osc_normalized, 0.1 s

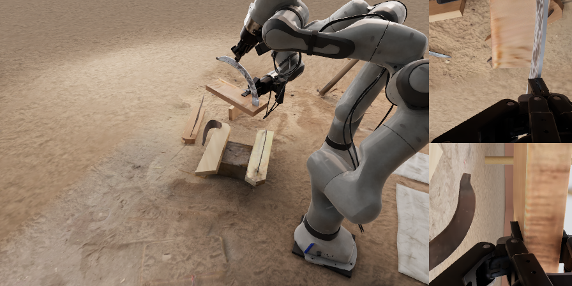R 446 -106 326, 37 93 -7, 2 6 100, 29. L 481 -84 513, 45 -24 -86, 38 92 -7, 0. Camera 110 861 943, 34 -67 -66, -89 -45 -1

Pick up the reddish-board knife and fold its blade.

[0.000, 0.000, 0.000, 0.000, 0.000, 0.000, 1.00, 0.013, -0.010, -0.035, 0.000, 0.000, 0.000, 0.99]
